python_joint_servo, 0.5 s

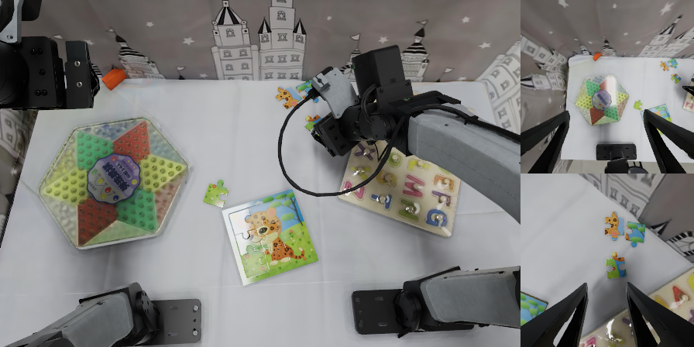R joints 15 88 48 -21 -11 -20, 330 -110 67, 40 31 -86, 61 -79 1, 52. L joints 12 76 98 -84 6 10, 271 271 314, 47 0 -88, 0 -100 0, 98. Camera 10 38 684, 35 -3 -94, -4 -100 1
right.servo_j([0.262, 1.528, 0.831, -0.375, -0.192, -0.358])
right.gripper.move(0.052)
left.servo_j([0.210, 1.324, 1.705, -1.467, 0.100, 0.182])
left.gripper.move(0.098)

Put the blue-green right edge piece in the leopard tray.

right.servo_j([0.185, 1.673, 0.868, -0.278, -0.282, -0.517])
